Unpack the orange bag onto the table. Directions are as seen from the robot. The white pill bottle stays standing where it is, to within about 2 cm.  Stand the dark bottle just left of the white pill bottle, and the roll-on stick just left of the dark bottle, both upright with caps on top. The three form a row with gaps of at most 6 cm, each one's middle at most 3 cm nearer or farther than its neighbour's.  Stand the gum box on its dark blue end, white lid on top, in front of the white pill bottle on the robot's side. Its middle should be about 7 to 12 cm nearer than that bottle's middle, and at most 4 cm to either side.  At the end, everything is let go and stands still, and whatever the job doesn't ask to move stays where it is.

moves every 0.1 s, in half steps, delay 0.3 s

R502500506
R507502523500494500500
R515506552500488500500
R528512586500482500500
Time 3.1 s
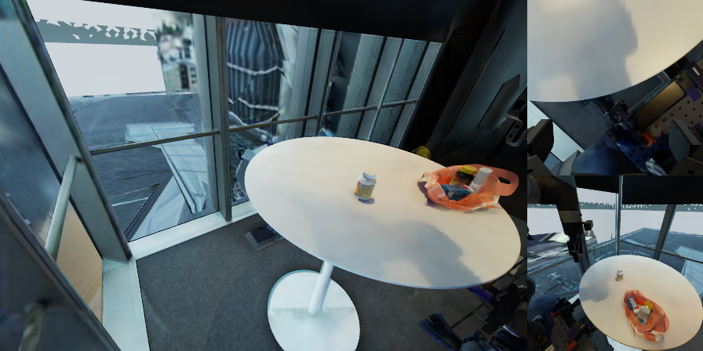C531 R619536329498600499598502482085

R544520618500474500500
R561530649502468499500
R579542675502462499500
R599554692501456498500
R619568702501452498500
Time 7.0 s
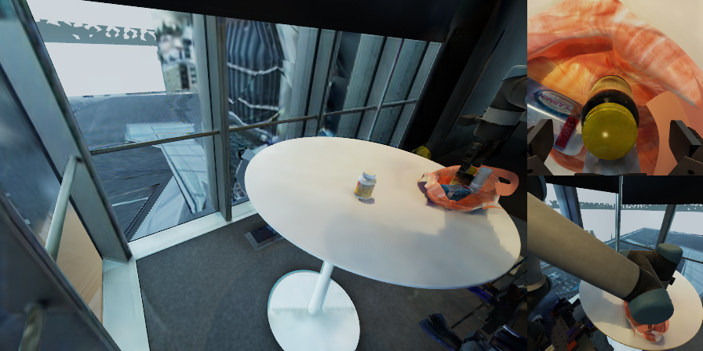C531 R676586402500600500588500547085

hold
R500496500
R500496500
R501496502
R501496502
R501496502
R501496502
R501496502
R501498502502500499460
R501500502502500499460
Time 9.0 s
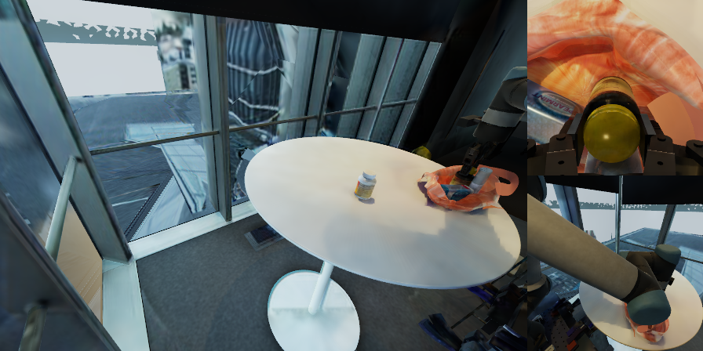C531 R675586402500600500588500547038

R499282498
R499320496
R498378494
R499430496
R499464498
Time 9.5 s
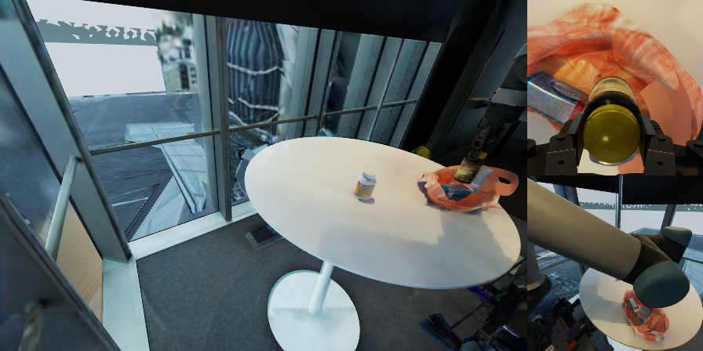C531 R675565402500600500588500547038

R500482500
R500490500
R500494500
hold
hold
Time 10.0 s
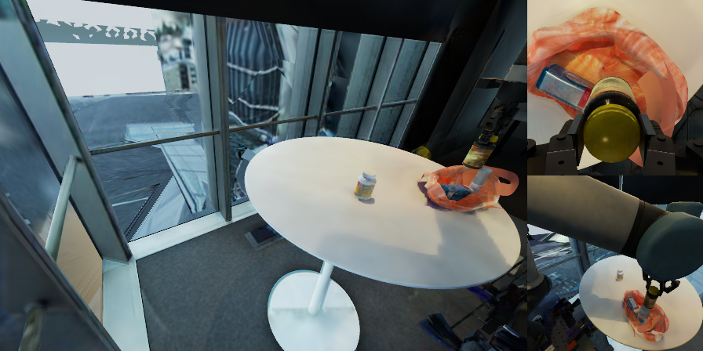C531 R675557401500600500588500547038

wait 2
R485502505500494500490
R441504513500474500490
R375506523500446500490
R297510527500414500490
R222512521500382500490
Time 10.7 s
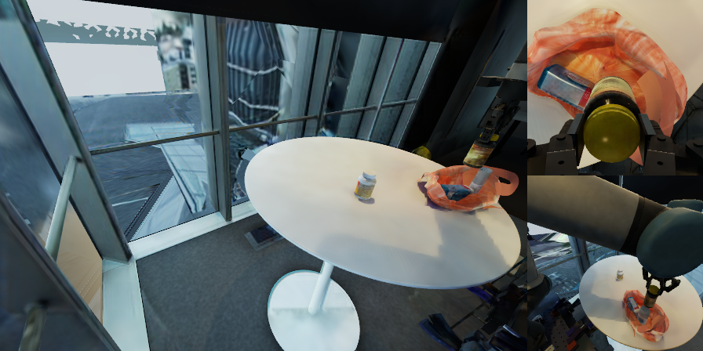C531 R674556401500600500588500548038

R264512514500400500490
R221514496500384500490
R293512491500414500490
R247516471500394500490
R208518445500380500490
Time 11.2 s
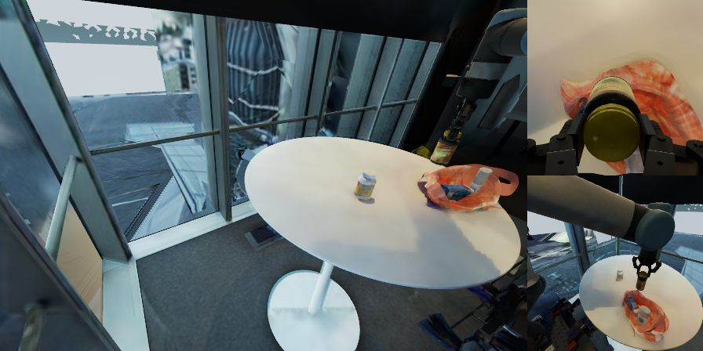C531 R642557405500600500556500583038

R260516451500400500490
R238518428500390500490
R246518413500392500490
R303514428500416500490
R318514423500422500490
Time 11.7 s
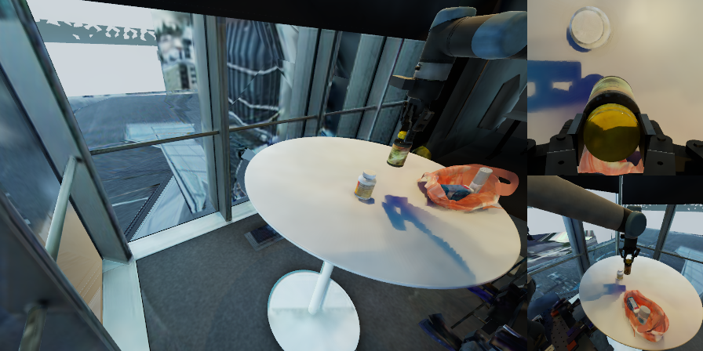C531 R604558399500600500504500600038

R362512437500440500490
R405510455498458501490
R441510472498474499490
R468508484498486499490
R485508492498494499490
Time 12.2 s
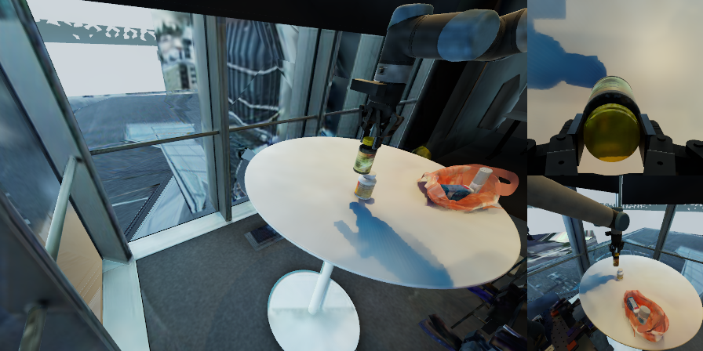C531 R576559388500600501463499593038

R493508496
R498508499
R498506501
R500504500
hold
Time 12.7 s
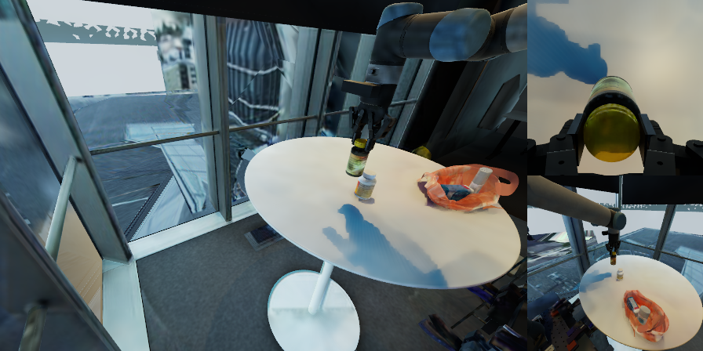C531 R572560386500600500458500591038

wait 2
R501530504
R499596504
R501660502
R502676499
R503642497
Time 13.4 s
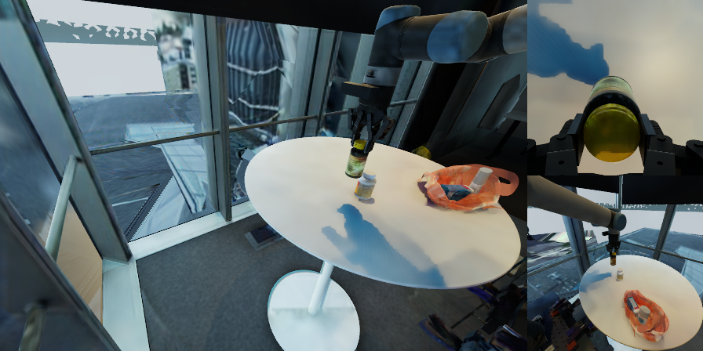C531 R572562387500600500458501591038

R503594495
R503552495
R503526497
R501514498
R501508498
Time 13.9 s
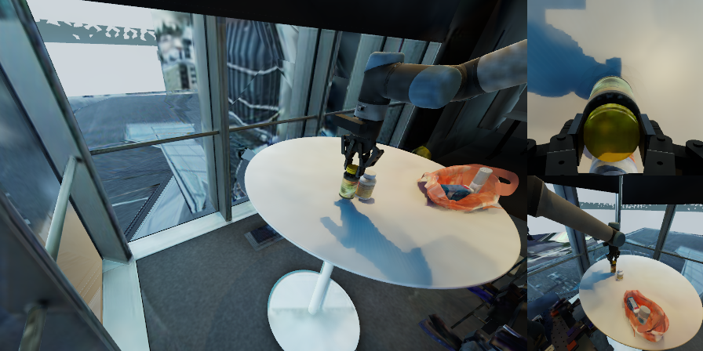C531 R572582387500600500458500591037

R502504499
hold
hold
R500506500
R500512500
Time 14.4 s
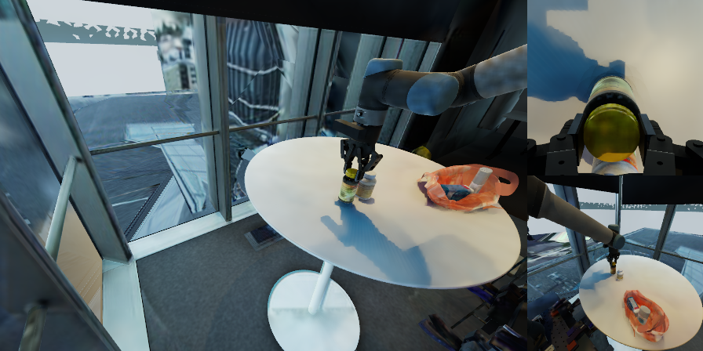C531 R572584386500600500458501591037

R500514500
R500514500
R501510502500500500523
R501506502500500500523
R501502502500500500523
R500500500500500500523
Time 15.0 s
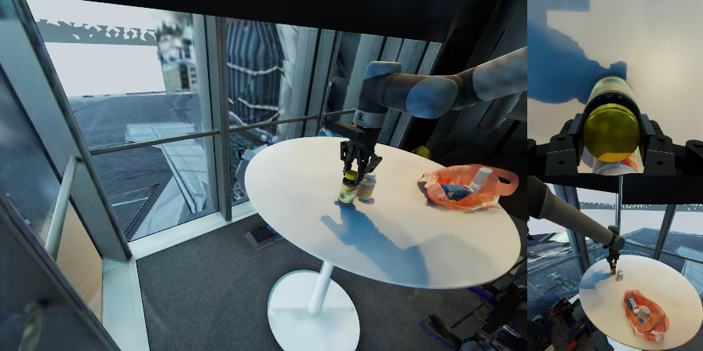C531 R572586386500600500458501591037

R500500500500500500521
R500500500500500500506
hold
hold
hold
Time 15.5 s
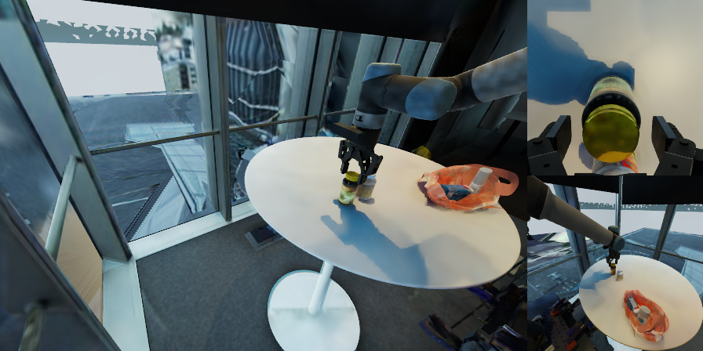C531 R572586386500600500458501591060

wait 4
R500488500
R500476500
R500464500
R501452502
R501446502
R499442502
R499440502
R499452502
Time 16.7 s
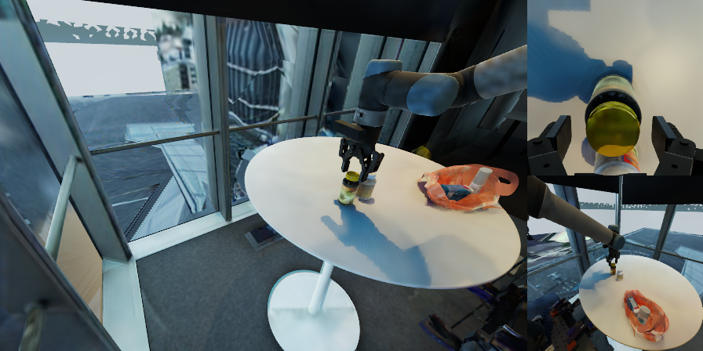C531 R572583386501600499458501591060

R499464502
R499474502
R499482502
R499488502
R499492502
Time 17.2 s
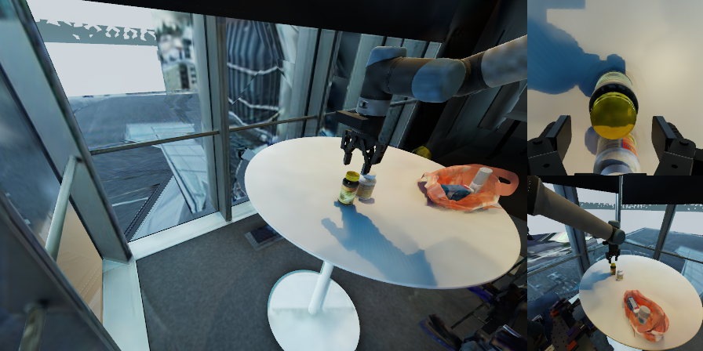C531 R572578386501600499458501591060

hold
hold
hold
R500504500
R500504500
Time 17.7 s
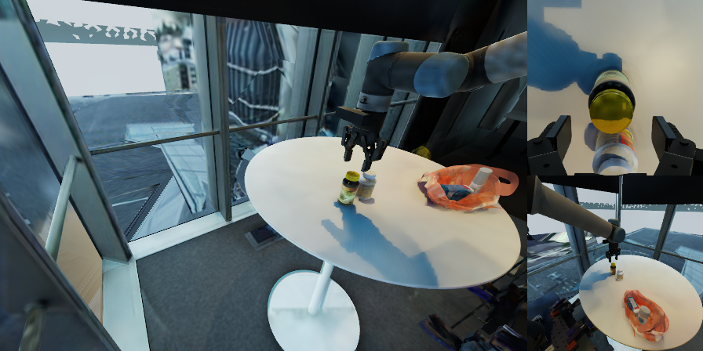C531 R572575386500600500458501591060

R500504500
R500504500
R502504499
R501504498
R501504498
R511504503
R543500518
R591496538500498500500
R649490558500496500500
R708484573502494501500
R761478576502492501500
R714482559502494501500
R743480550500492500500
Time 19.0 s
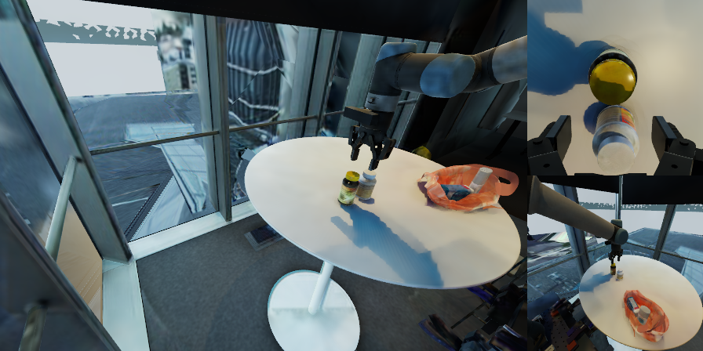C531 R584576392500600499457501590060

R768480537500492500500
R716482525500494500500
R745482510500492500500
R759482493500492500500
R707484488500494500500
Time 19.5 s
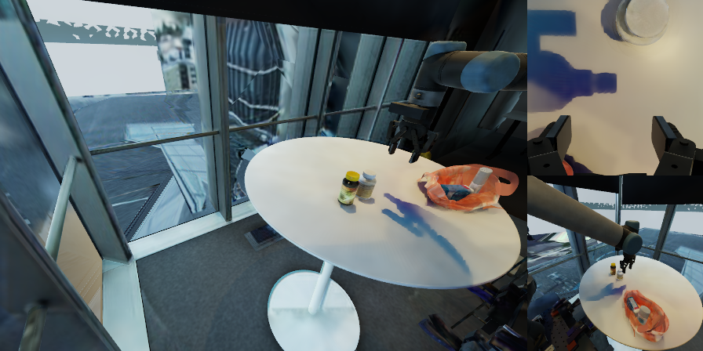C531 R621573401500600500453500588060

R720484476500494500500
R714484463500494500500
R712486455500494500500
R690488451500494500500
R646490458
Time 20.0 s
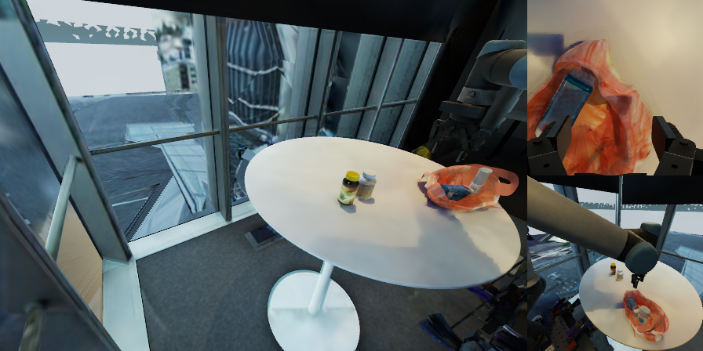C531 R655572400500600500450500587060

R595492469
R554494480
R528494488
R513496494
R505496496
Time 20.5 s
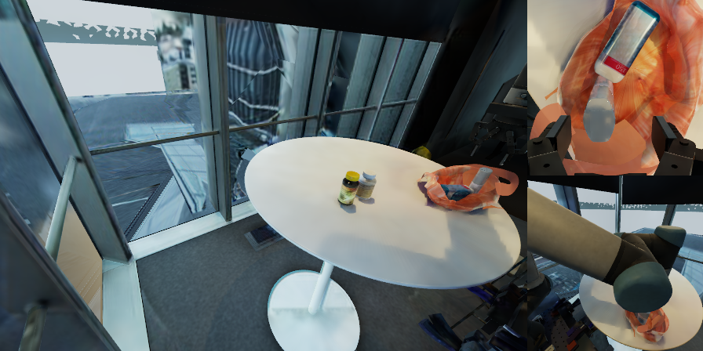C531 R679571394500600500448500585060

R503496497
R501496498
R499496498
hold
hold
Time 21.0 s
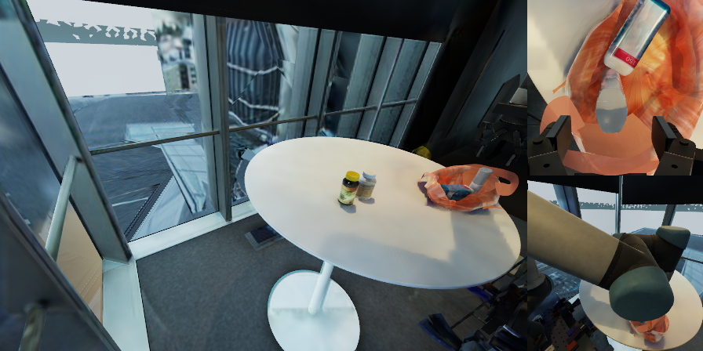C531 R680570393500600500448500585060

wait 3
R501534502
R501592502500498500500
R500620500
R499608498
R499578498
R499546498
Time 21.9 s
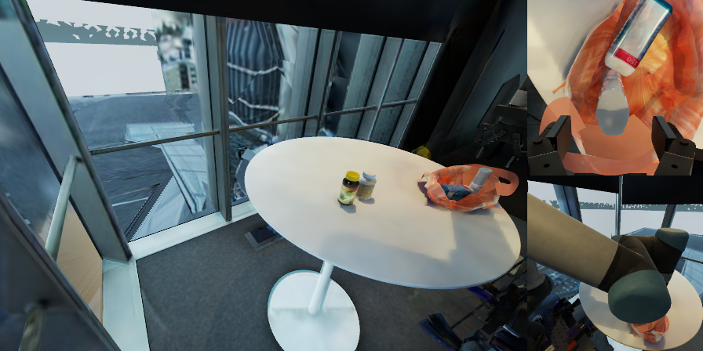C531 R680575393500600500447500585060

R499526498
R500514500
R500510500
R500506500
hold
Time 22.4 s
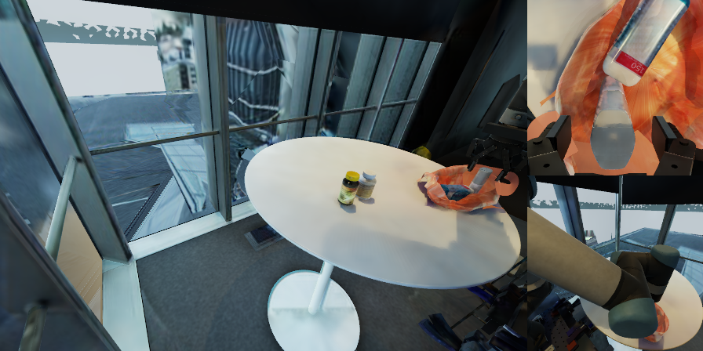C531 R680584393500600500447500585060

hold
hold
hold
R500500500502500499460
R500500500502500499460
